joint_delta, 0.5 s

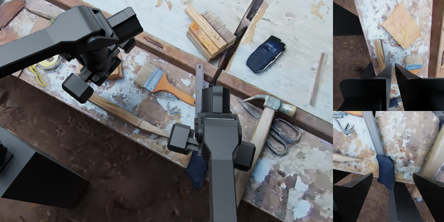R joints 31 105 82 -63 1 14, 300 -132 84, 6 0 -100, 30 -95 2, 75. L joints -24 104 92 -77 0 -110, 308 168 134, 1 0 -100, 100 -8 1, 6. Camera 105 -142 1040, 22 15 -96, 56 -83 0

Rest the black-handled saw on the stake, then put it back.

R519564487539484504501 L504498497503500514505
